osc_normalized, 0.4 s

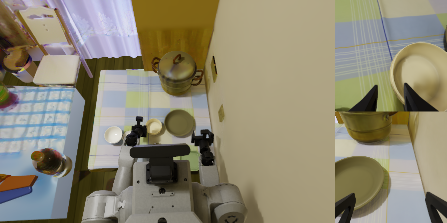R 435 -240 160, 92 0 -38, 0 -100 0, 89. L 525 135 84, 68 -24 -69, -26 -96 8, 32. Camera -21 -21 1377, 45 -1 -89, -5 -100 -1

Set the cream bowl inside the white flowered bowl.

[0.000, 0.000, 0.000, 0.000, 0.000, 0.000, -0.98, -0.002, -0.004, -0.004, 0.000, 0.000, 0.000, 0.28]
